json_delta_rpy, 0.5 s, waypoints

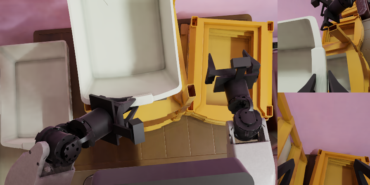R 455 -233 392, 94 2 -35, 2 -100 -2, 89. L 320 32 566, 43 -69 -58, -82 -2 -57, 17. Camera 163 32 1482, 19 -2 -98, -9 -100 0

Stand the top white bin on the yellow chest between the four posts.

{"right": {"position": {"x": 0.0, "y": -0.1, "z": 0.0}}, "left": {"position": {"x": 4.7, "y": -17.6, "z": -37.6}, "rotation": {"roll": 0.1, "pitch": 10.6, "yaw": 0.7}, "grip": 0.00}}
